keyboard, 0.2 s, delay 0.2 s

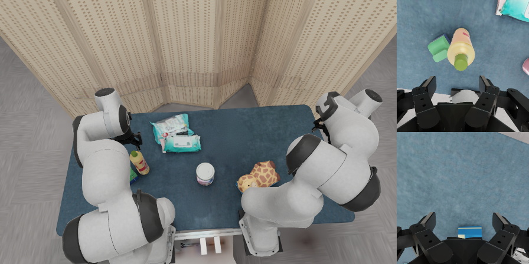R 567 988 521, -17 99 -2, 40 5 -91, 85. L -326 944 446, 4 97 -24, 97 2 23, 65. Camera 1222, -1 87 50, 100 2 0

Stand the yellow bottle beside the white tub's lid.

-
